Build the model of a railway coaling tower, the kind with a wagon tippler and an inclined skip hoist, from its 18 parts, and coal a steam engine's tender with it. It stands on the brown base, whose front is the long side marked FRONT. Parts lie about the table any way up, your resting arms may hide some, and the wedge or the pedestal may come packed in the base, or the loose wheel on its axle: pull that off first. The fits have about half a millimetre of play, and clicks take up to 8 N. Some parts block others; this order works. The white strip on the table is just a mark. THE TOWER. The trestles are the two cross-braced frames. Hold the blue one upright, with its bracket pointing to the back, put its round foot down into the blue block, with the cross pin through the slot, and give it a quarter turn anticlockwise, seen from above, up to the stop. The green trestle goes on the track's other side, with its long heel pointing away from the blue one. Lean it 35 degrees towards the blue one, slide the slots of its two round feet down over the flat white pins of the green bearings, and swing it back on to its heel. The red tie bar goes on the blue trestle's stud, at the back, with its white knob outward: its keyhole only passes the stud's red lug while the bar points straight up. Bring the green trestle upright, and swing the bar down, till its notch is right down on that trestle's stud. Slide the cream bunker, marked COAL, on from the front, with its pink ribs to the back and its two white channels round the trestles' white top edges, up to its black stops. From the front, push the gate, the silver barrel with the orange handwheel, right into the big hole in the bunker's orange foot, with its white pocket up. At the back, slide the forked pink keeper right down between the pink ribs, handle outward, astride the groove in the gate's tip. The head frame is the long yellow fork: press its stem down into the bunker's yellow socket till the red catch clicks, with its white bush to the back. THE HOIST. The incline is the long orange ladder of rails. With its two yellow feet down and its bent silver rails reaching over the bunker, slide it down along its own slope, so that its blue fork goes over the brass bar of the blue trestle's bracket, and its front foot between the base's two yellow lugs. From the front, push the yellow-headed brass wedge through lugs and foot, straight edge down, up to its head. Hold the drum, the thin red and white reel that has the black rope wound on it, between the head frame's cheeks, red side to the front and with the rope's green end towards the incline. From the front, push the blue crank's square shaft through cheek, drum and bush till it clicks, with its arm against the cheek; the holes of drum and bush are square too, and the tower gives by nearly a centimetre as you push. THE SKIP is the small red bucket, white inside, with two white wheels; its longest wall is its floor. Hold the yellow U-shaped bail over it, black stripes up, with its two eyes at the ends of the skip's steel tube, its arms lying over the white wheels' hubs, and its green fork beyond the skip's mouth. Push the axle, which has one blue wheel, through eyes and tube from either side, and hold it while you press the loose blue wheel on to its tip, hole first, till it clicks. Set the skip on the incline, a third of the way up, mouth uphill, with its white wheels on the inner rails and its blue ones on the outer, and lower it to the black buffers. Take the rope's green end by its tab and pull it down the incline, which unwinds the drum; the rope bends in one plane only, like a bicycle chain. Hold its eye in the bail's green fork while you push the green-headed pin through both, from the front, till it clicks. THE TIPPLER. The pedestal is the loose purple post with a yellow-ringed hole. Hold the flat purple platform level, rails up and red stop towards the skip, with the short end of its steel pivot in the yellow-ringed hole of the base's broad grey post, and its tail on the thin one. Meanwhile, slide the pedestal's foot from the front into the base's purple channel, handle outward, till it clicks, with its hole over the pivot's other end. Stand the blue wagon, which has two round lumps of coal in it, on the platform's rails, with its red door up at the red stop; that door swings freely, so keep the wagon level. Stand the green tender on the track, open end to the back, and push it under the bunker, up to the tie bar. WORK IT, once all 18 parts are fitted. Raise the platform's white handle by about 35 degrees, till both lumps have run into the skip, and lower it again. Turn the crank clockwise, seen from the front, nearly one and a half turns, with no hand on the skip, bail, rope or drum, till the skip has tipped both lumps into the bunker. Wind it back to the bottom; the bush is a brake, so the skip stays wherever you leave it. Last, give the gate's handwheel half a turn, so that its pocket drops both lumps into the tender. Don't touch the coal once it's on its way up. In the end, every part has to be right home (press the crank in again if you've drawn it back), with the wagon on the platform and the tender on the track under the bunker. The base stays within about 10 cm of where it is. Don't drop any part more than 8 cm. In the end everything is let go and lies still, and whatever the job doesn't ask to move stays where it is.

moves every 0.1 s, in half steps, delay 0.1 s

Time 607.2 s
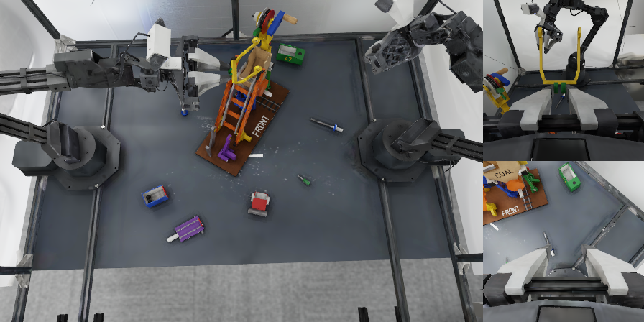C573 R573671368466586538574500567045 L489652342599514504503506400017

L501504473497510501490
L501506473497510501490
L500504475500508500490
L502504480499506502490
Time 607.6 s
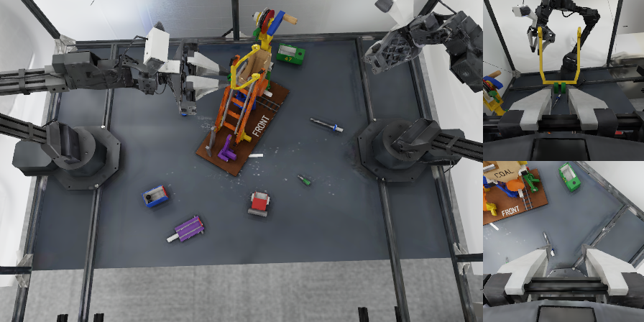C573 R573671368466586538574500567045 L489652338599513499498507400017

L505504487
L506506490
L507504492
L505504491
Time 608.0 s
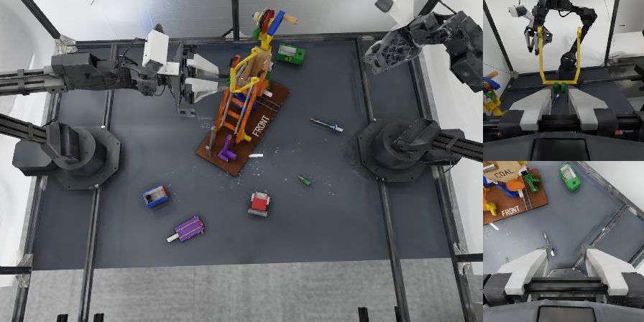C573 R573671368466586538574500567045 L489652337599513498497508400017

L507504492
L506504494
L504502497
L504502500
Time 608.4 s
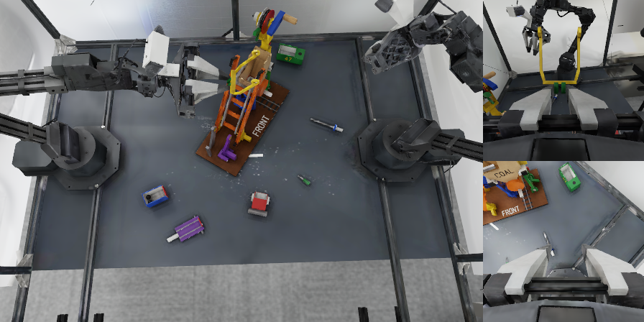C573 R573671368466586538574500567045 L489652336599513497496507400017

hold
hold
hold
hold
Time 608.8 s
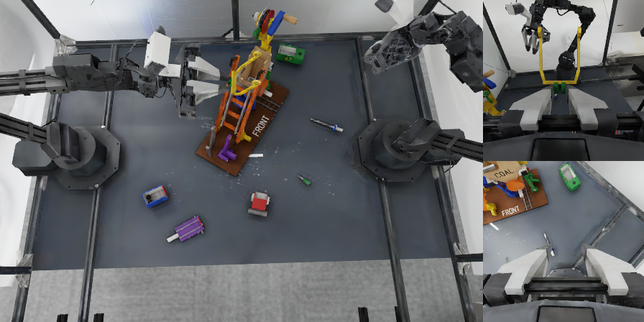C573 R573671368466586538574500567045 L489652336599514497496506400017

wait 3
R478486502503492502500
R459472504506484506500
R426450505510474510483
R405436502514466512483
R403438494514466512490
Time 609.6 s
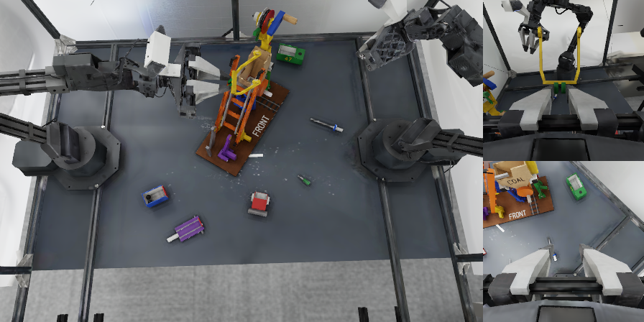C573 R563666369459584536565499576030 L489652336599514497496506400017

R414442491511470513500
R425448490509474512500
R427450487509474512500
R426452481509474512500
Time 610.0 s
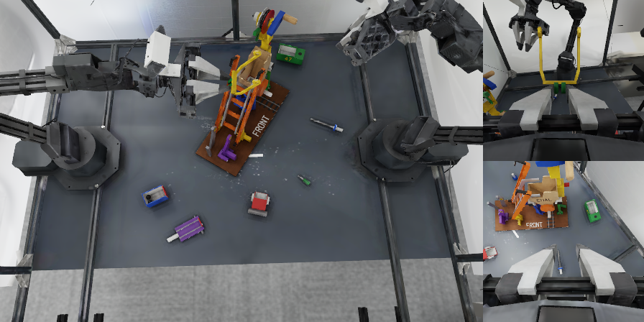C573 R549659368449579533552499585028 L489652336599514497496506400017

R428452478509474512500
R427452471508476514500
R426452468508476514500
R429452467508476514500
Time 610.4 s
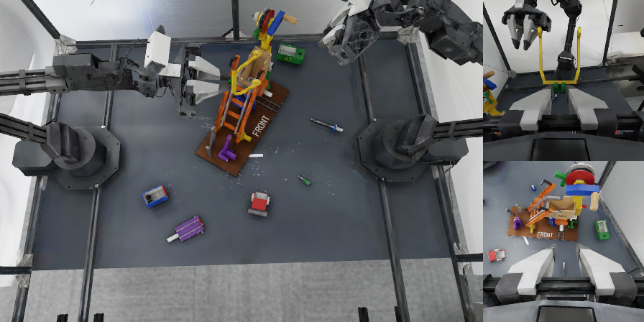C573 R536652364440575528540498592028 L489652336599514497496506400017

R433452465508476514500
R433452460508476514500
R435452457506476515500
R437454453506476515500
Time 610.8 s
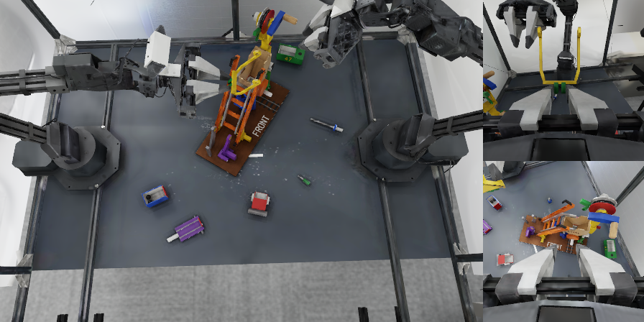C573 R524647358433571522527496596028 L489652336599514497496506400017

R439454450506476515500
R440456448506478515500
R444456448506480515500
R454460451504482514500
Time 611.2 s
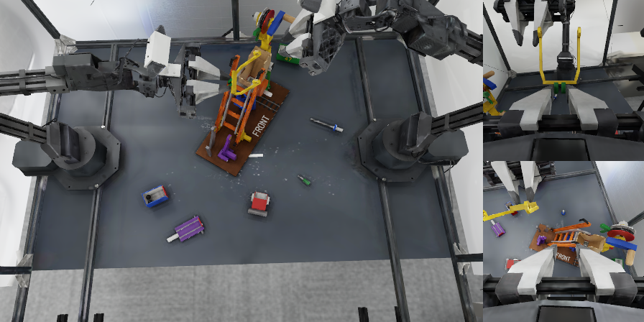C573 R513642351427567514515495599028 L489652336599514497496506400017

R463462456505484512500
R471466466505486512500
R479468472503488511500
R481476480502492508500
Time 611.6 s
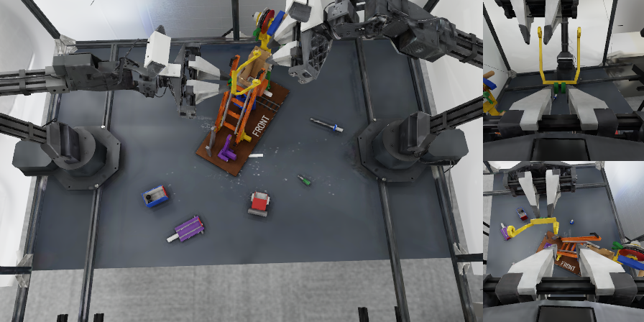C573 R507640345424564510508494600028 L489652336599514497496506400017

R485486485501496507500
R486490488501496507500
R487488490501496507500
R489492491502498505500
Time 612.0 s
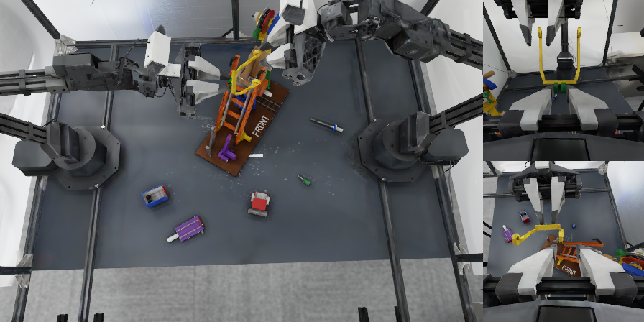C573 R504640345423563509507494600028 L489652336599514497496506400017

R487492490
R490490490502496505500
R496486491500498504500
R500484491499498506500
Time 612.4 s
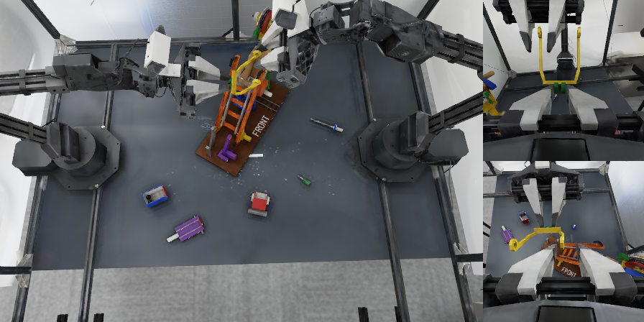C573 R502642344423563509506494600028 L489652336599514497496506400017

R504480493501498507500
R504480493501498507500
R504482493
R504482493
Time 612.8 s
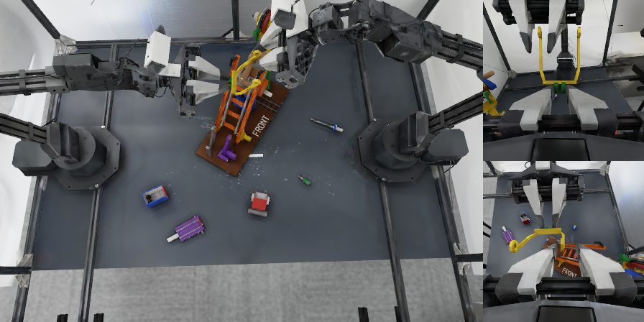C573 R502642344422563508506494600028 L489652336599514497496506400017

R504484493
R506484494
R505488496
R503492499
hold
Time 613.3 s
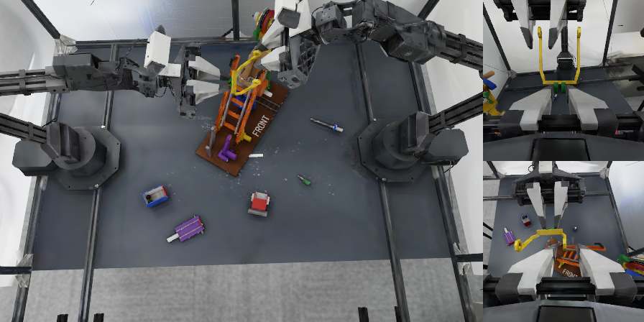C573 R502640344421561508505494600028 L489652336599514497496506400017

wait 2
R491502500
R482508499501498498500
R475516500
R469524501
